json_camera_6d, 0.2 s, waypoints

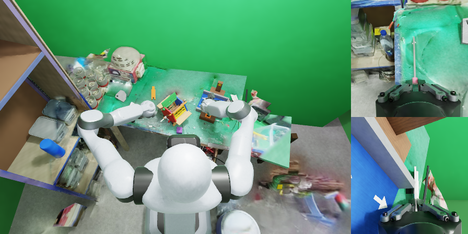R 441 -108 1459, 78 -14 61, 48 -48 -73, 4. L -334 19 1393, -57 22 79, 31 -84 45, 11. Camera 1247, 1 -48 -88
{"right": {"position": [0.441, -0.108, 1.459], "rotation": [-0.392, -0.866, 0.310, 0.483, -0.481, -0.732], "gripper": 0.004}, "left": {"position": [-0.334, 0.019, 1.393], "rotation": [-0.765, -0.501, -0.405, 0.307, -0.837, 0.453], "gripper": 0.011}}

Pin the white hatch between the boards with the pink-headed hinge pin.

{"right": {"position": [0.441, -0.116, 1.443], "rotation": [-0.392, -0.866, 0.310, 0.484, -0.480, -0.732], "gripper": 0.000}, "left": {"position": [-0.334, 0.011, 1.378], "rotation": [-0.765, -0.502, -0.404, 0.309, -0.836, 0.453], "gripper": 0.000}}
